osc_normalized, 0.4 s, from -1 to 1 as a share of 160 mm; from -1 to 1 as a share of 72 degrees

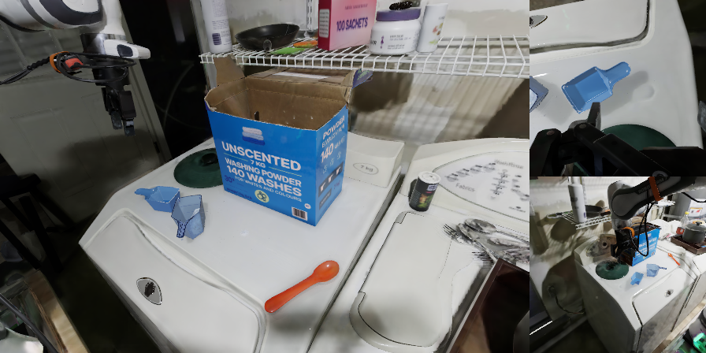R 423 157 190, -21 -6 -98, 11 99 -9, 83. Camera 198 -513 442, 60 56 -57, 63 -77 -9

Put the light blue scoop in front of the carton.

[-0.055, -0.057, -0.162, -0.008, -0.049, -0.221, -0.71]
